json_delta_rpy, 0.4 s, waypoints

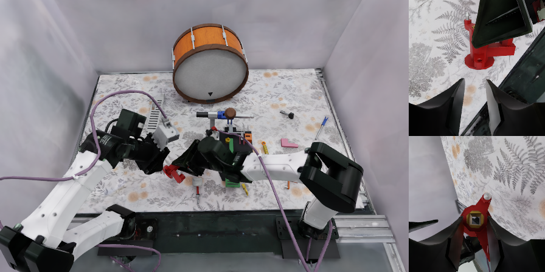R 201 128 113, 41 74 -53, -19 -50 -85, 28. L 178 187 167, 25 -47 -85, -82 -56 7, 29. Camera -126 23 853, 51 2 -86, 0 -100 -2

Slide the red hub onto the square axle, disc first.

{"right": {"position": {"x": -0.2, "y": -0.1, "z": -0.2}, "grip": 0.00}, "left": {"position": {"x": 57.7, "y": -43.3, "z": 23.0}, "rotation": {"roll": -12.0, "pitch": -2.5, "yaw": -14.3}, "grip": 0.50}}
